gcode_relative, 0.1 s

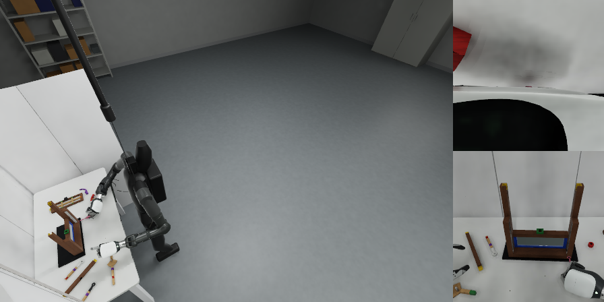R 450 -119 24, 69 -2 -72, 3 100 0, 14, tips -57 135 171, -52 172 165, -41 122 106, -58 127 97, -85 124 93. L 403 265 170, 66 -61 -44, 69 25 68, 52, tips -5 116 188, -5 188 182, 5 124 115, 24 130 113, 45 130 116. Camera -29 1224 1692, -37 -59 -72, -84 53 0

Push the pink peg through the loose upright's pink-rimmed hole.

T1 G91 G1 X2.1 Y-0.3 Z0.4 A-0.1 B-0.1 C-0.1 S0.0
T2 G91 G1 X0.0 Y0.0 Z0.0 A0.0 B0.0 C0.0 S49.7
